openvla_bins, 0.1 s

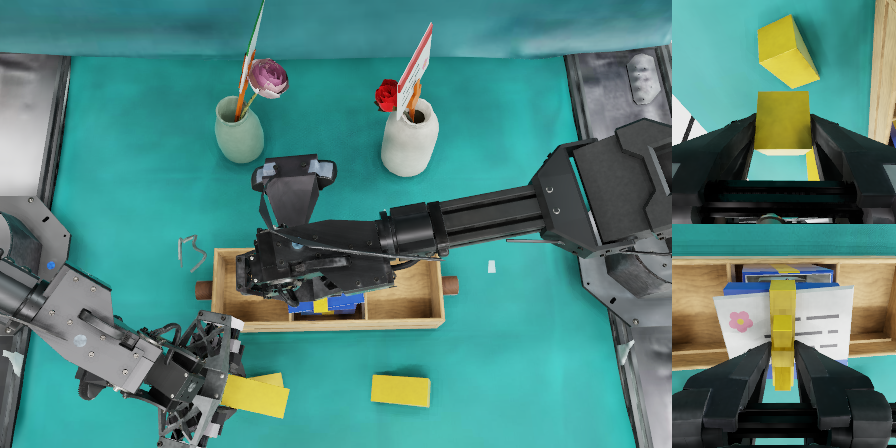R -23 68 712, 14 17 97, 99 -7 -13, 16. L -128 205 690, 25 38 89, 23 -92 33, 36. Camera 827, 2 -33 -94

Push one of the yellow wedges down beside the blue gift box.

128 128 128 128 128 128 0 128 128 128 128 128 128 86
